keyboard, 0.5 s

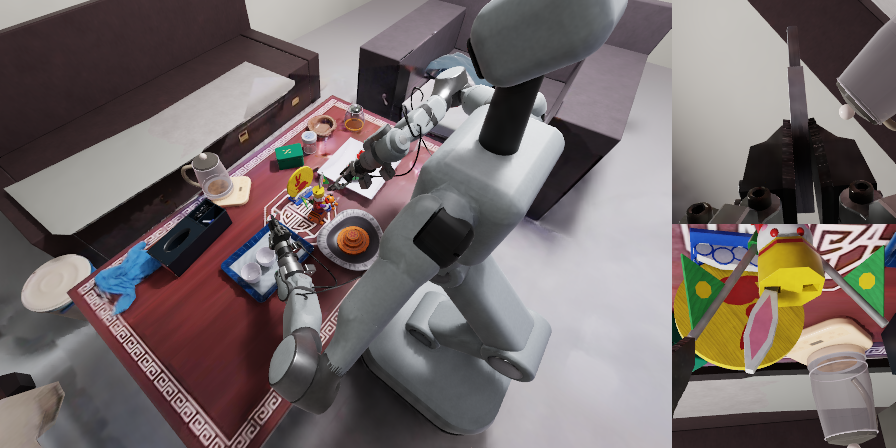R -8 798 727, -61 76 23, -47 -11 -88, 97. L -230 836 594, -41 -2 91, -62 74 -26, 7. Camera 1035, 0 83 56, 100 0 0

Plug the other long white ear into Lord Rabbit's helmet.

R> d1 f2 s6 i1 q1 z4 L> d34 r12 w31 k4 e15 j13 x7
